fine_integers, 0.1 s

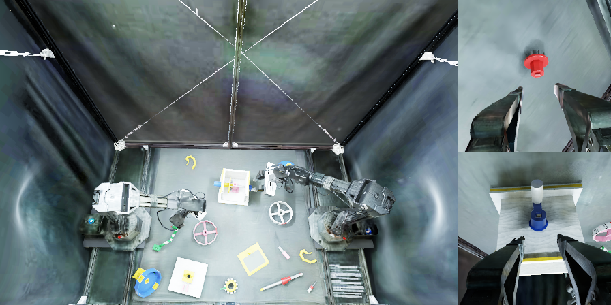R 181 -114 110, 4 51 -86, -99 11 2, 35. L 99 202 82, 28 39 -88, 60 64 48, 36. Camera -230 48 1236, 46 -3 -89, 0 -100 3
18075,-11419,11045,-18085,20213,5101,3525,9934,20235,8194,10612,27252,7302,3559

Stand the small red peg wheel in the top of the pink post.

18077,-11411,11048,-18093,20208,5079,3622,9853,20044,8041,10824,27080,7425,3638
